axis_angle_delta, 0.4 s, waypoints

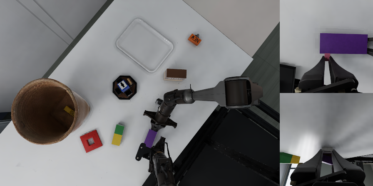R 208 75 19, -20 65 -73, -96 -29 0, 23. L 145 164 38, 6 2 -100, 30 -95 0, 12. Camera 335 44 938, 5 -6 -100, -77 -64 0

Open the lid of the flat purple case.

right position: -0.2 0.0 -0.1; rotation: -0.12 0.03 0.99 0.9; gripper: 0.0
left position: 2.7 0.7 2.7; rotation: -0.27 0.93 -0.23 3.3; gripper: 1.0
